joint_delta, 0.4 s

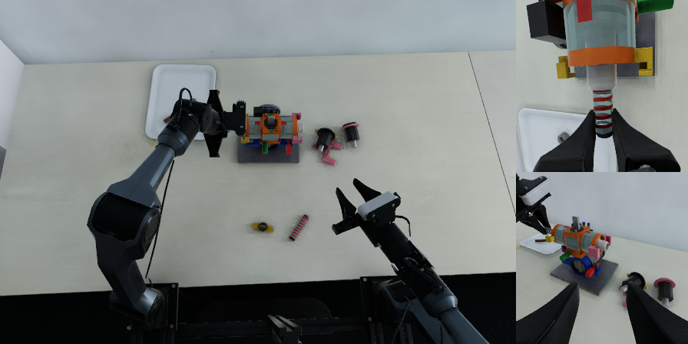R joints 18 46 -6 -29 -25 28, 231 -181 209, 88 41 -24, 43 -90 0, 42. L joints -23 109 -85 -7 47 76, 429 107 140, 32 -27 -91, -94 3 -34, 17. Camera -5 42 993, 34 -2 -94, -3 -100 1

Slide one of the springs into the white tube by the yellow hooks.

R500500500500500500501 L486508488507503481483
